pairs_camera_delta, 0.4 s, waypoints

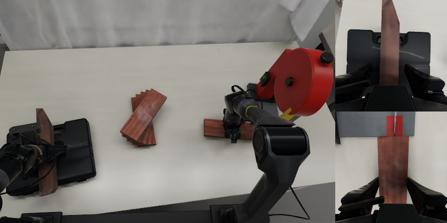R 246 67 931, 14 45 88, -5 90 -44, 70. L -392 132 764, -20 11 97, 96 -18 22, 85. Camera 869, 10 -44 -89

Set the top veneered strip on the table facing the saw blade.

R: position x=+0 y=+4 z=+2 rotation rx=-0.4 ry=+0.3 rz=+0.1 grip=-20 | L: position x=+0 y=+0 z=+0 grip=-1
